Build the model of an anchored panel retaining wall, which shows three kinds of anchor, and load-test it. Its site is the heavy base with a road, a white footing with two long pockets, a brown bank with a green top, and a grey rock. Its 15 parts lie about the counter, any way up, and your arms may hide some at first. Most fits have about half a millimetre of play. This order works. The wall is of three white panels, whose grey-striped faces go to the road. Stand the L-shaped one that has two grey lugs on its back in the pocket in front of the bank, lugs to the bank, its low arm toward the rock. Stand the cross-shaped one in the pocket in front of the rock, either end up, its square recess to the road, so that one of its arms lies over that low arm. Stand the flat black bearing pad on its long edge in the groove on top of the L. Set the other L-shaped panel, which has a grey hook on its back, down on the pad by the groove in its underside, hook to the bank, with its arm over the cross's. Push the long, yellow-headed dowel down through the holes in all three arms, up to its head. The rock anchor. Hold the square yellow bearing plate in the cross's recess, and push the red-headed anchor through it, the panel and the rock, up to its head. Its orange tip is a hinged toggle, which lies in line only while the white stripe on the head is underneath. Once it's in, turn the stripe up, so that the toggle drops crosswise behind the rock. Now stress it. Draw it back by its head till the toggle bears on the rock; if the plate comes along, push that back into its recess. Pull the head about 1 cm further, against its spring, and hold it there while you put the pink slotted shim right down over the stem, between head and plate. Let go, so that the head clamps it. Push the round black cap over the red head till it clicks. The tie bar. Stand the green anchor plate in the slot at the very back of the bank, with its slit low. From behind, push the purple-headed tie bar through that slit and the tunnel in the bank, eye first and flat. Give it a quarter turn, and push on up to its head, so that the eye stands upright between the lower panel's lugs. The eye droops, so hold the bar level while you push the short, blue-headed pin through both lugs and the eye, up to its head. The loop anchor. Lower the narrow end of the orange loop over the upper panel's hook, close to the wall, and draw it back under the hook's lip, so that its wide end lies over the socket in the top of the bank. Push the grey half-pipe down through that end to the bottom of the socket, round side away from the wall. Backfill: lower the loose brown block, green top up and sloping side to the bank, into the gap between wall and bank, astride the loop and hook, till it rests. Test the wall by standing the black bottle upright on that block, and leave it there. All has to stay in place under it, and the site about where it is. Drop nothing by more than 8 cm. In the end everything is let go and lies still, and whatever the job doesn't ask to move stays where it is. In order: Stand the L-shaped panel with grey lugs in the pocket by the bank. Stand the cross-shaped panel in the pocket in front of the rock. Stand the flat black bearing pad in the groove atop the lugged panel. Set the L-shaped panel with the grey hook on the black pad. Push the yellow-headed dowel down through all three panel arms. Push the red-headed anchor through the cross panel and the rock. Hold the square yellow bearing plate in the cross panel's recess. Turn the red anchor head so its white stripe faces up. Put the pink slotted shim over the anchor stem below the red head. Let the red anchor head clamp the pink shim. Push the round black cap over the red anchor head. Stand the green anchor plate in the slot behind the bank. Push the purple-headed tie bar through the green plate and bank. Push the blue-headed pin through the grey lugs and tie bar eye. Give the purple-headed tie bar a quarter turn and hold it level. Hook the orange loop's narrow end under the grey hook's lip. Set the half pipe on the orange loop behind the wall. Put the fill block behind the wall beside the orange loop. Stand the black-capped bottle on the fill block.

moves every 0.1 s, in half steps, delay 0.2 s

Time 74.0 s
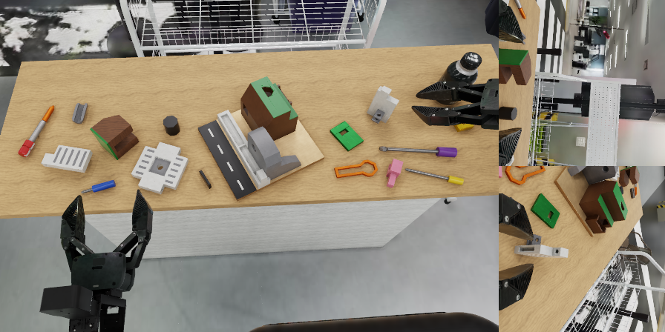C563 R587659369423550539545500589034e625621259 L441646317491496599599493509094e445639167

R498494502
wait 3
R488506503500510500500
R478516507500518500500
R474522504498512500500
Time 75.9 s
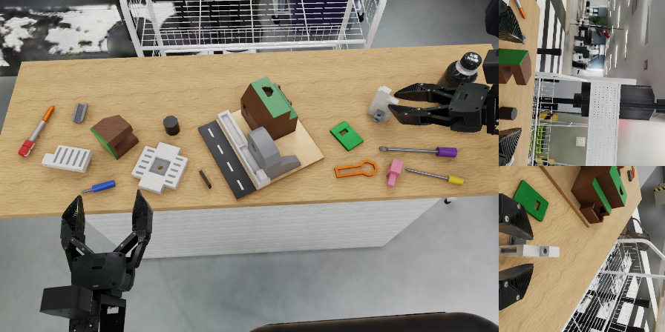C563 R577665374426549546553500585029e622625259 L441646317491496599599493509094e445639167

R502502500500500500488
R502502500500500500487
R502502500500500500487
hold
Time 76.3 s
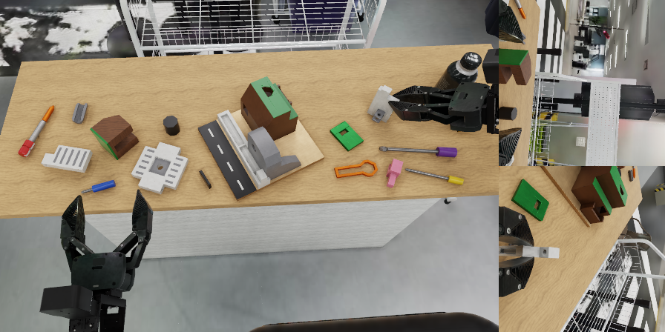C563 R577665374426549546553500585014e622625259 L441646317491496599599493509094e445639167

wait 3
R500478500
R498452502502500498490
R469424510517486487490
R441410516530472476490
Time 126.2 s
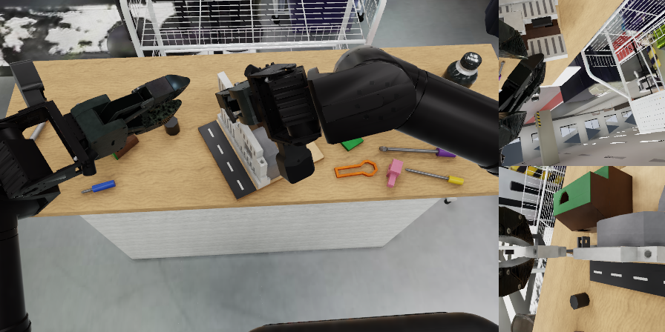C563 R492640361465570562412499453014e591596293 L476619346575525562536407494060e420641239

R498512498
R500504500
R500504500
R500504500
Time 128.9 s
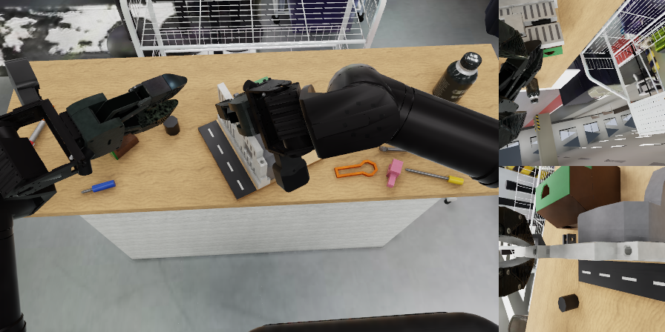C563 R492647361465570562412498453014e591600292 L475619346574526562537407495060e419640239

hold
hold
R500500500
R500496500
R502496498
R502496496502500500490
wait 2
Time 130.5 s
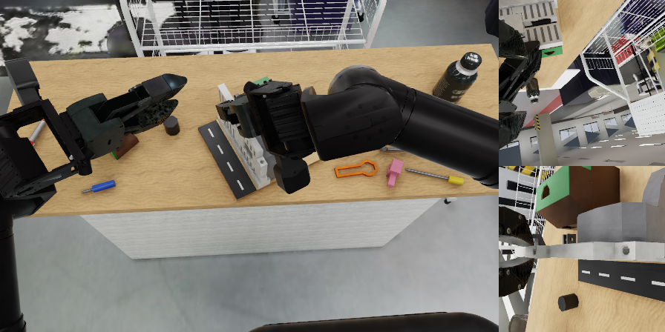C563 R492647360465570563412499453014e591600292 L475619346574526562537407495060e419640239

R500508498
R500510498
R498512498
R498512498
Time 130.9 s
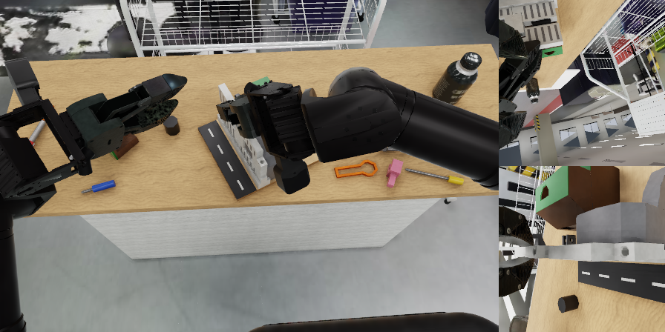C563 R492648360466570563412499453014e591601291 L475619346574526562537407495060e419640239

R498514498
R498512498
R498510498
R498508500
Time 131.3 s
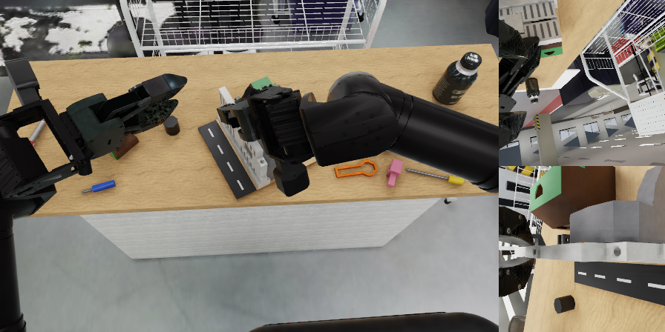C563 R492650360466570563412499453014e591602291 L475619346574526562537407495060e419640239

R498508500
R500506498
R500506498
R500506498
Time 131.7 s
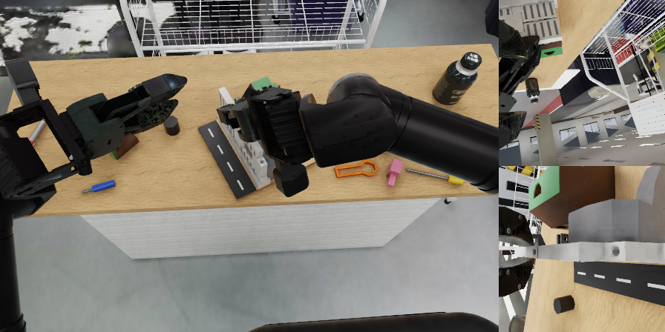C563 R492650360465569563412498453014e591602291 L475619346574526562537407495060e419640239

R500506498
R500506498
R500506498
R500506498
R500506498500500500517
R500506498500500500517
R500504498500500500514
R500496500500500502507
R500494500
R500496502
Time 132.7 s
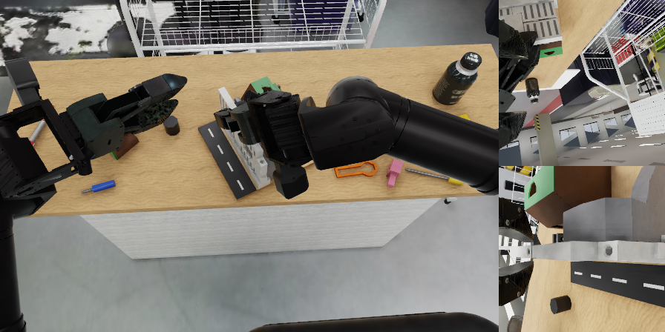C563 R492652360465570563412499453028e591603291 L475619346574526562537407495060e419640239

hold
hold
R509480485
R518462467
R543456455489514509500
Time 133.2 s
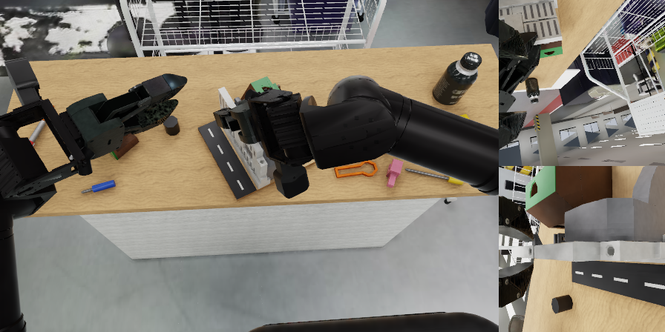C563 R492651359465570563412498453030e593603290 L475619346574526562537407495060e419640239

R563458450477528518500
R595478458468540526500
R613496463464544530500
R626512468464546530500
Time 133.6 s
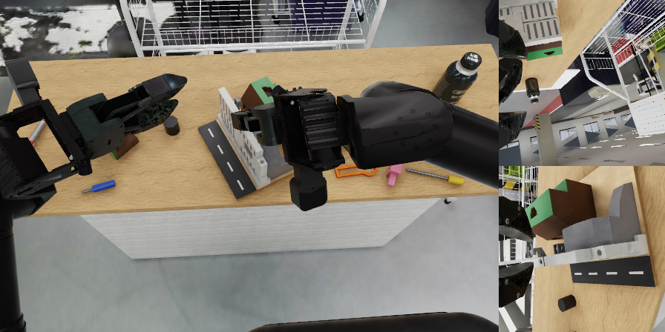C563 R503643351467574559407484468030e603603286 L475619346574526562537407495060e419640239

R622514470466544530500
R624518472464542528500
R622518476464542528500e576502417
R626520478466544526500e570492414
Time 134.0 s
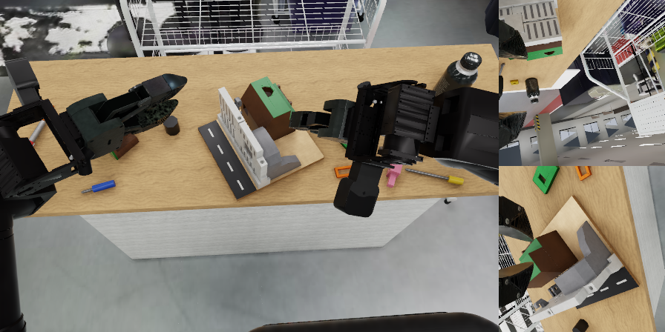C563 R529645344468582548409460507030e622606272 L475619346574526562537407495060e419640239

R624524478466542528500
R626524480466542526500
R629528483466544526500
R627530482466544526500
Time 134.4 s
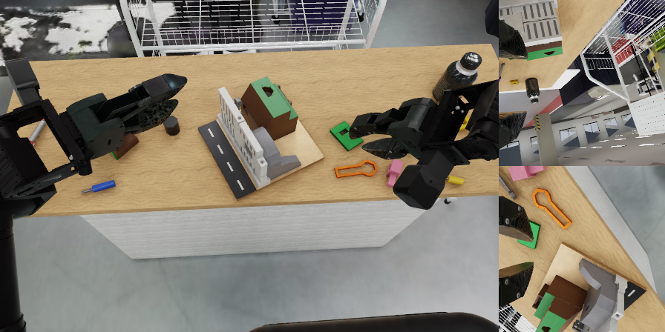C563 R554649339463585536427449545030e637602255 L475619346574526562537407495060e419640239

R631534485464544526500
R629534485462544526500
R631536485462546526500
R629540487462548528505
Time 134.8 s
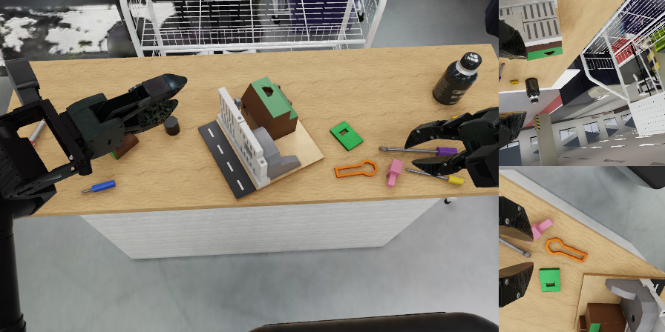C563 R579654335455585527457453577030e645591242 L475619346574526562537407495060e419640239

R631546485460548529505
R625552484458550529500
R621556488456554531500
R577554493462546528500
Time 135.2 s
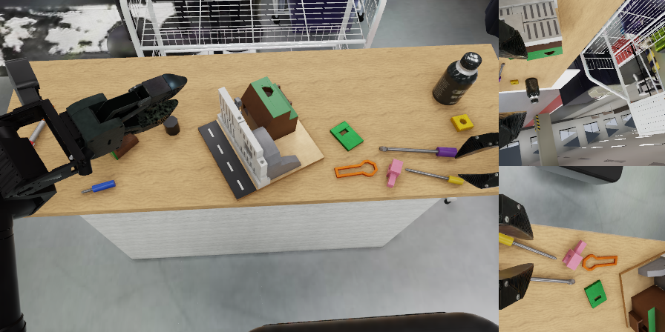C563 R604661332444580520495473596033e647588238 L475619346574526562537407495060e419640239

R544550497468538522500
R514526499483518511500
R506512498494504502500e498516500
Re498510496
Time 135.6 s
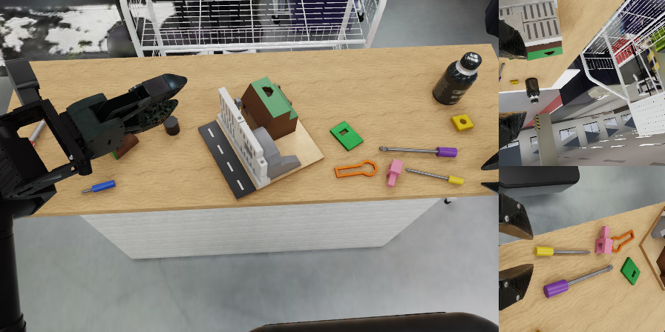C563 R617671331435574519527499596034e646593239 L475619346574526562537407495060e419640239

hold
hold
hold
hold
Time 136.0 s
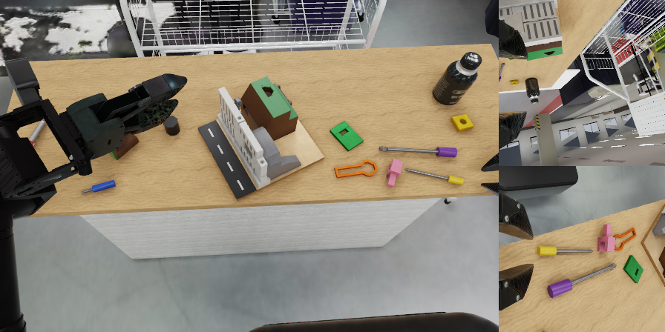C563 R618671331435574519528500596034e645595239 L475619346574526562537407495060e419640239

hold
hold
hold
hold
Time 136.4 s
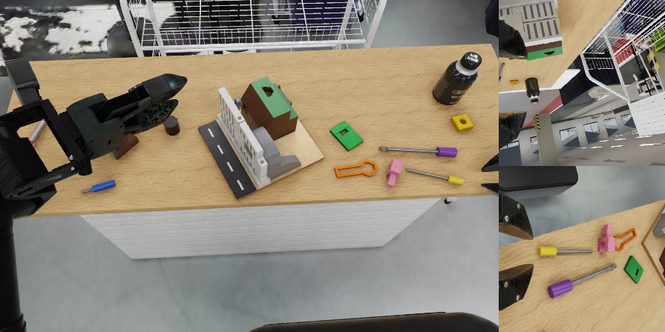C563 R618671331435574519528500596034e645595239 L475619346574526562537407495060e419640239

R488514503
R478524505
R480520505
R484518503
R484518505
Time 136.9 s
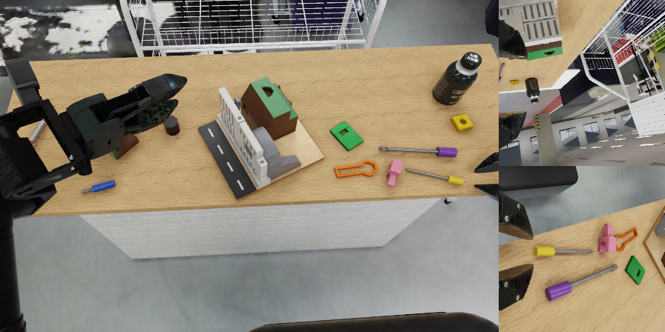C563 R615674331435574518528500596034e645597240 L475619346574526562537407495060e419640239

R484516503
R488512503
R492506503
R492506503
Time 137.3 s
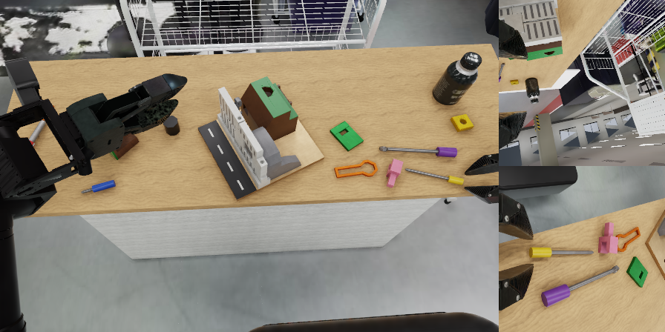C563 R613677332435574518528501596034e644599241 L475619346574526562537407495060e419640239

R492508505
R488510503
R492508503
R494504502500498500466
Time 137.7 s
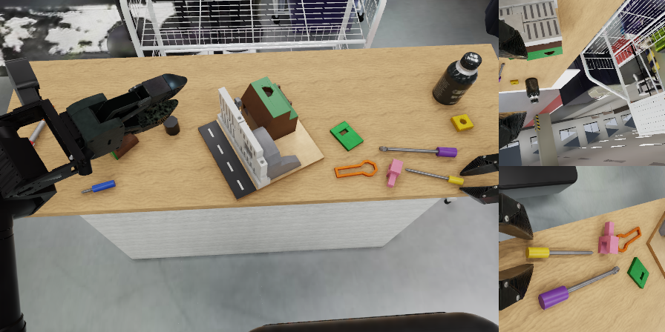C563 R611679332435574518528501596034e644600241 L475619346574526562537407495060e419640239

R498502502500500500466
R500500502502500500476
R500500502502500500489
R502500500500500500489
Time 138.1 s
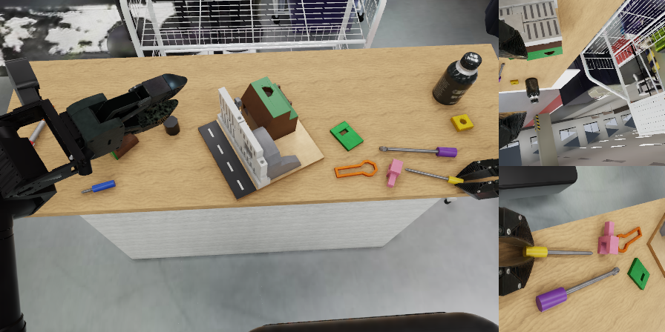C563 R610680333435574518527500596013e643601242 L475619346574526562537407495060e419640239

R502500500500500500489
hold
hold
hold
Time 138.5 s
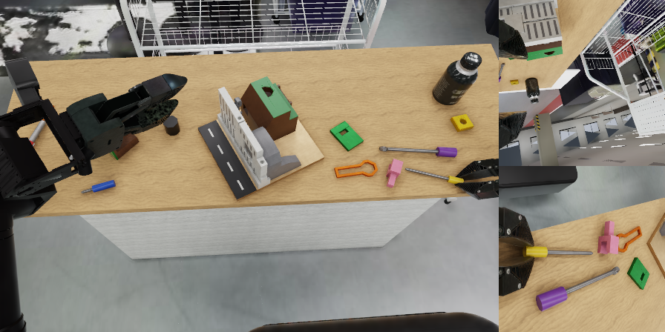C563 R610680333435574518527500596013e644601241 L475619346574526562537407495060e418640239

hold
R500476500 L492494493
R500450500 L485488487
R475426508504494496490 L473482482
R449420515511490493490 L469480478
R416418521525472484490 L466478476
R402424520534456472490 L466476472
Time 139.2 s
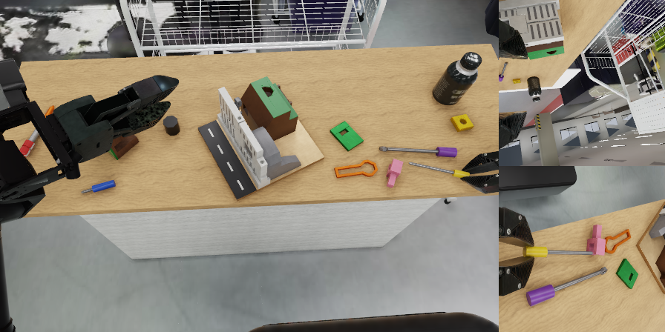C563 R607670333436575518525499597013e645596240 L472616343574526562537407495060e416639237

R388424521540450471490 L470480476
R384426520542448471490 L473484480
R385432518542446469490 L485492489
R383432518542446469490 L494498498
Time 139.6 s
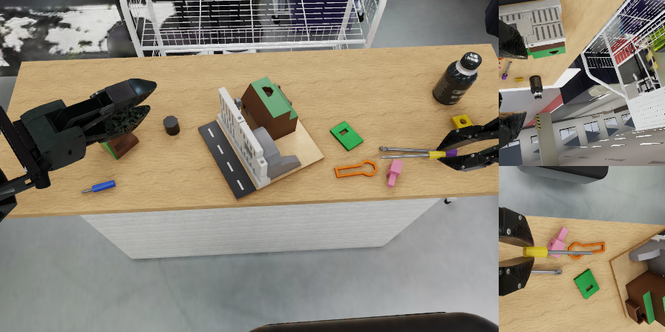C563 R589656337447582519493473596013e645593243 L465612337574526562537407495060e411637233

R383436518542444469490
R383438518544444467490e453544569
R383440518544444467490e445538575
R381440516542444469490
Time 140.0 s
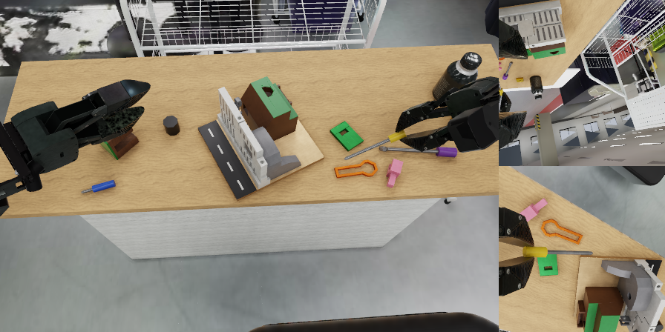C563 R567644342460588527449454573013e639600253 L464611336574526562537407495060e410636232

R385442518542444467490
R383446518544444467490
R384448520544446467490
R387452519542446465490
